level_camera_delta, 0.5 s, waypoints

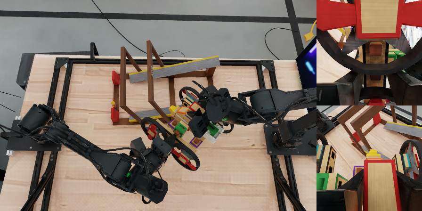R 117 768 314, -63 69 36, 65 21 74, 31. L 48 798 225, 64 23 74, 17 -97 15, 31. Camera 1029, 1 92 40, 100 -1 0

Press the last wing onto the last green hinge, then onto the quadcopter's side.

R500500500500499500481 L508514498499500498481
